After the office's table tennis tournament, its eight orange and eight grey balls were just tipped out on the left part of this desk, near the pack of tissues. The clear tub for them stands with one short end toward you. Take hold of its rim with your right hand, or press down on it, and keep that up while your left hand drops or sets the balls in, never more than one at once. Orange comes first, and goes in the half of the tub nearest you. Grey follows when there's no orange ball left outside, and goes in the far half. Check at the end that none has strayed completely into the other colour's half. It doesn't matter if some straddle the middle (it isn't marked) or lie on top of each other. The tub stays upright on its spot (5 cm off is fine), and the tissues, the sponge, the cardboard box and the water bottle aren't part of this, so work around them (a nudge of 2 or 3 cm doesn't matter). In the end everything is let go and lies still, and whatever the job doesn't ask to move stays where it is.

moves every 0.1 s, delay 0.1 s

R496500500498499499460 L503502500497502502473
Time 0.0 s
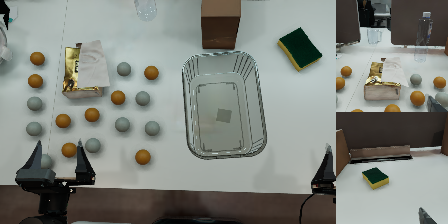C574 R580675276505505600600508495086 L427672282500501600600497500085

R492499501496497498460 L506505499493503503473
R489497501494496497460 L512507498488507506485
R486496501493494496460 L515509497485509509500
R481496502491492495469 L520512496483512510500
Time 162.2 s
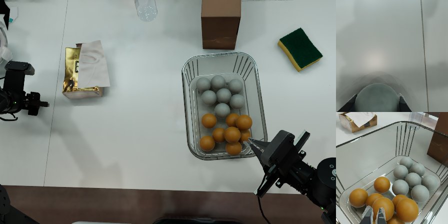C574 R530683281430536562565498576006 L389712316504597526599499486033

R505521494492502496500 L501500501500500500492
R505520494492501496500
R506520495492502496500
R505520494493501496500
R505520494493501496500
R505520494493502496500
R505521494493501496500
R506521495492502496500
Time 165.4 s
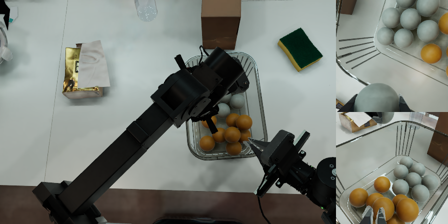C574 R530683281430537561565498576006 L504676308500593537537535414033

R505521494493502496500 L505540498493514515490
R505521494492502496500 L496539506494511512490
R506521495492502496500 L494535509496510509490
R506521495492502496500 L494528509497508507490
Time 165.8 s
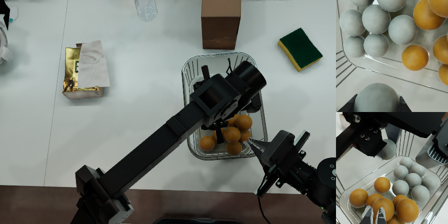C574 R530683281430536562565498576006 L507691306489595529516530406033

R505521494492502496500 L494522509498506505490
R505521494492502496500 L494518508499504504490
R506520495492502496500 L495515508499503503490
R506520495492502496500 L496512507499503503490
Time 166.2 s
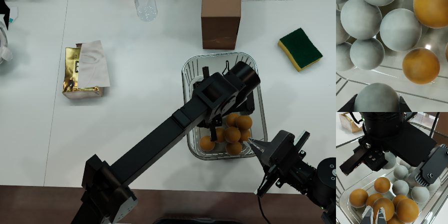C574 R530683281430536561565498576006 L506701309485595526508527404033

R505520495493502496500 L495511506499503503490
R505520494493502496500 L497504504500502501514
R506521495492502496500 L498500503501501500514
R506521495492502496500 L498499501501500500509
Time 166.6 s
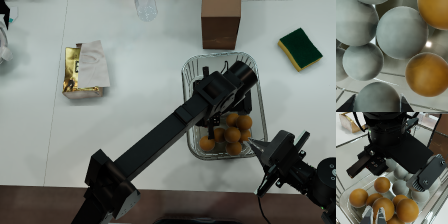C574 R530683281430536561565498576006 L505705310484596525504526404041

R505521494492502496500 L498497501
R505521494492502496500 L498496501
R506521495492502496500 L498495501
R506521495493502496500 L498496502
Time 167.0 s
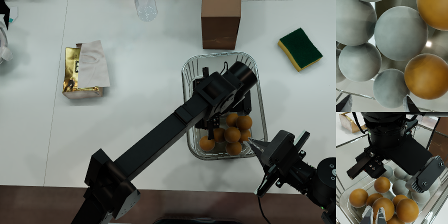C574 R530683281430536561565498576006 L505705310484596525504526404046

R505520494493502496500 L499498501
R505521494492502496500
R506521495492502496500
R506521495492502496500
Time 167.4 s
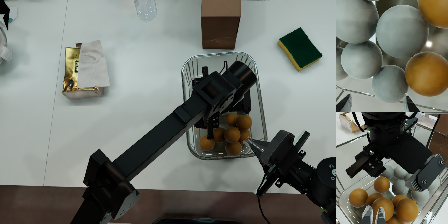C574 R530683281430536562565498576006 L505705310484595526504526404046

R505520494492502496500
R505520494492502496500
R506520495493502496500
R506520495493502496500
R505520495492502496500
R505521494492502496500 L501489498499499498500
R506521495492502496500 L502479495499497495500
R506521495492502496500 L503460490499494490500
R505521494492502496500 L502448486498492486500
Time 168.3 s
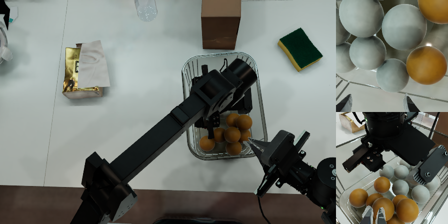C574 R530683281430536562565498576006 L505699309487596525507526404046

R505520494493502496500 L490442484497491484534
R506520495493502496500 L479443484495491484534
R506521495492502496500 L460458487494491484520
R505521495492502496500 L449473488493493484500
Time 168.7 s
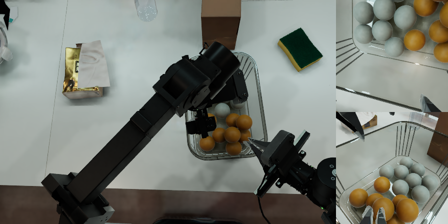C574 R530683281430536562565498576006 L499677305504597522522521405077

R505521494492502496500 L447487491493495484500
R506521494492502496500 L451495493494497484500
R506521495492502496500 L462501492494498485500
R505520495492502496500 L472502493495499487500
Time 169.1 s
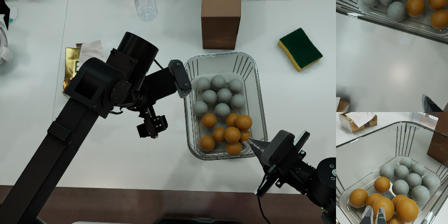C574 R530683281430536562565498576006 L476671302520597515535508407079

R505520494492502496500 L482503495496500489500
R506520494493502496500 L486503495497501490500
R506520495493502496500 L495502497498501493500
R505521495492502496500 L502500499499501496500
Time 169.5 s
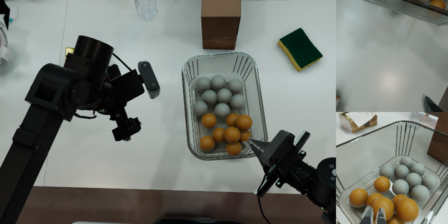C574 R530683281430536562565498576006 L467672300530595512538500407079

R505521495492502496500 L505500500
R506521494492502496500 L505500500
R506521494492502496500 L505501499
R505520495493502496500 L504500499
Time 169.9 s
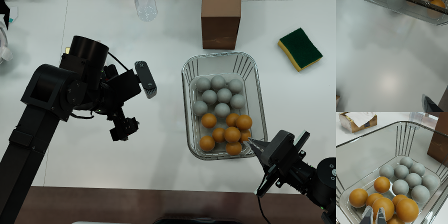C574 R530683281430536562565498576006 L467671300531594512538499407079

R505520495493502496500 L503501500
R506521495492502496500 L502501500
R506521495492502496500
R506521494492502496500
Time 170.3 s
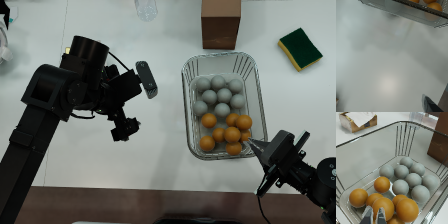C574 R530683281430536562565498576006 L468671299533594511537498407079

R505520494492501496500
R505520494493501496500
R505519494493501497500
R507510494493503496500
R509500495492504496500
R521491497492510496540
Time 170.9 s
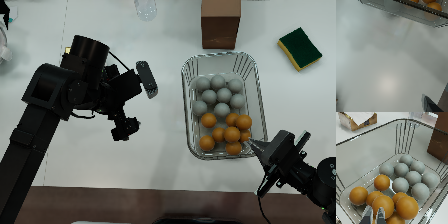C574 R531683281431539561566499575006 L468671299533594511537498407079

R529481501495515498540
R529481503499515500540
R525487503500514500540
R519493503500511501527
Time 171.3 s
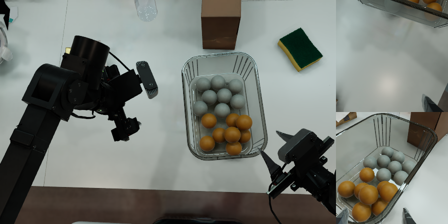C574 R541678280444545570578500563061 L468671299533594511537498407079

R516493504501509501510
R509494503501505501500
R504496501
R501496501
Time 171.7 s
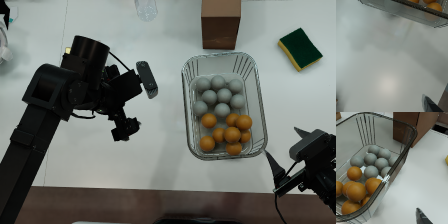C574 R545677281450545574583500556079 L468671299533594511537498407079

R501496502
R500496502
R500495502
R500496502
R500496501
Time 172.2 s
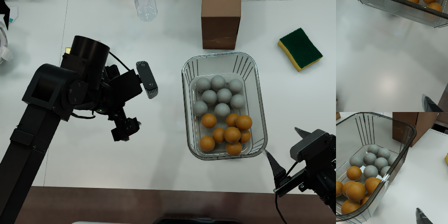C574 R546676281450545574583500555079 L468671299533594511537498407079

R500497501
R500498501
hold
hold
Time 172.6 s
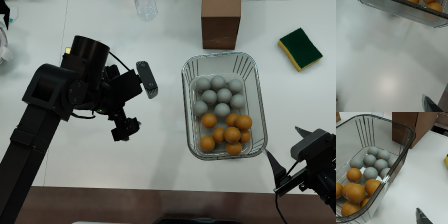C574 R546676281450544575583500555079 L468671299533594511537498407079

hold
hold
hold
hold
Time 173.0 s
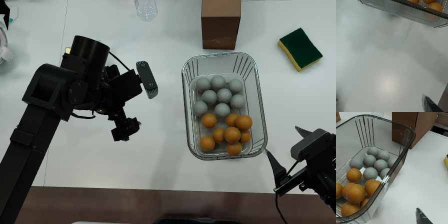C574 R546676281450544575583500555079 L468671299533594511537498407079

hold
hold
hold
hold
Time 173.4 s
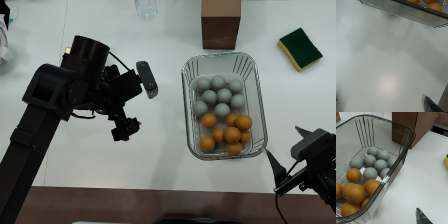C574 R546676281450544575583500555079 L468671299533594511537498407079

hold
hold
hold
hold
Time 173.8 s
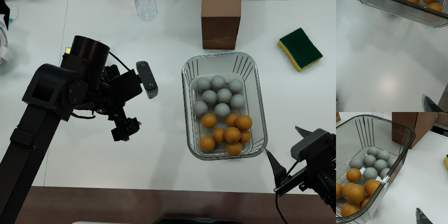C574 R546676281450544575583500555079 L468671299533594511537498407079

done
